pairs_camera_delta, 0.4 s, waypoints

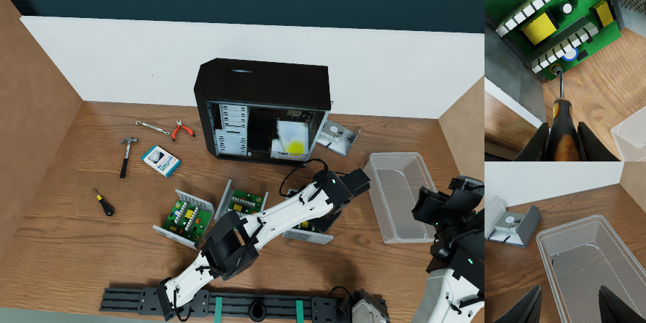R 473 80 625, 28 -50 82, 94 32 -13, 39. L 241 173 743, 22 48 85, 67 -71 22, 19. Camera 870, 0 -50 -87

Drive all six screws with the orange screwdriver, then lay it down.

R: position x=+0 y=+0 z=+0 rotation rx=+0.0 ry=-0.1 rz=-0.1 grip=+1 | L: position x=-11 y=+9 z=+9 rotation rx=+2.8 ry=+6.6 rz=+13.9 grip=-19
